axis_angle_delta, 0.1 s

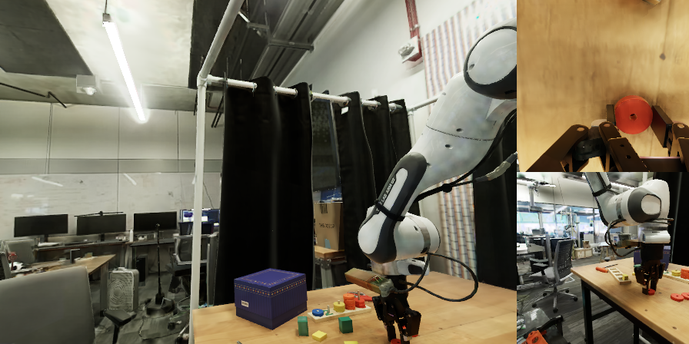R 461 -88 14, 0 1 -100, 99 -13 -1, 36. Camera -44 499 369, 91 -40 14, -40 -92 -5

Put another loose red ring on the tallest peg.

position: 0.1 0.0 1.3; rotation: -0.55 -0.33 0.77 0.1; gripper: 0.0
